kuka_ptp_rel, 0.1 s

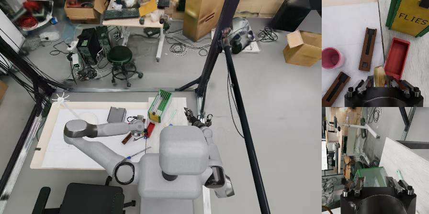R joints -70 67 25 124 115 -7 47, 507 -137 158, 82 36 -45, -41 -18 -89, 45. L joints 142 33 -82 -126 -140 14 -55, 361 190 57, 24 -3 -97, -10 -100 1, 26. Camera -105 30 1365, 47 1 -88, 1 -100 -1

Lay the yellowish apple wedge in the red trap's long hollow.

L: PTP_REL {A1 -0.42, A2 0.98, A3 0.00, A4 1.63, A5 2.27, A6 3.51, A7 2.54}
L: GRIP(12.1)
